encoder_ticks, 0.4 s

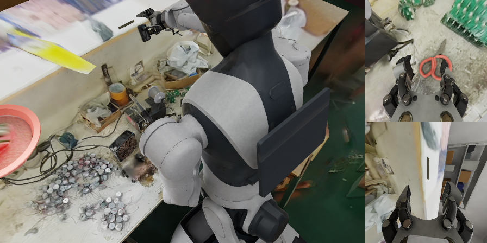R joints -6 -52 18 -77 -89 -27 24, 700 -160 401, 85 29 -43, 44 3 90, 82. L joints 82 -97 -40 -75 100 16 -30, 354 -130 35, 67 -38 -64, -59 -80 -13, 68. Camera -304 467 1132, 47 -41 -78, -66 -76 0
1976,1454,2248,1172,1040,1743,2326,82,2980,945,1596,1199,3182,2227,1710,68

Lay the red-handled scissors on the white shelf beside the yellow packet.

1976,1454,2248,1172,1040,1743,2326,82,2974,935,1592,1233,3178,2232,1733,68
